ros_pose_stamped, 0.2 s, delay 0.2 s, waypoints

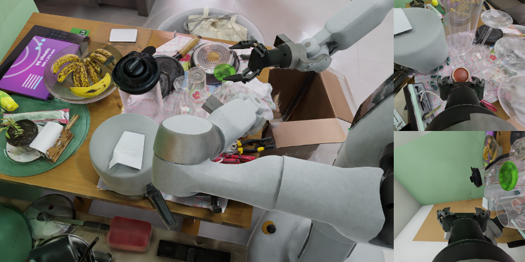R 446 -74 336, 62 76 19, -2 26 -97, 98. L 472 32 53, 47 -1 -88, -2 -100 0, 88. Camera 178 520 1040, 27 -44 -85, -86 -52 0
right_pose: {position: {x: 0.4465, y: -0.0736, z: 0.3360}, orientation: {x: -0.577, y: 0.267, z: -0.195, w: 0.746}}
right_gripper: {position: 0.0981}
left_pose: {position: {x: 0.4720, y: 0.0316, z: 0.0528}, orientation: {x: 0.970, y: -0.011, z: 0.242, w: 0.003}}
left_gripper: {position: 0.0876}

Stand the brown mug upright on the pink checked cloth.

right_pose: {position: {x: 0.4464, y: -0.0733, z: 0.3365}, orientation: {x: -0.578, y: 0.267, z: -0.195, w: 0.746}}
right_gripper: {position: 0.0985}
left_pose: {position: {x: 0.4708, y: 0.0307, z: 0.0507}, orientation: {x: 0.970, y: -0.014, z: 0.242, w: 0.002}}
left_gripper: {position: 0.0401}
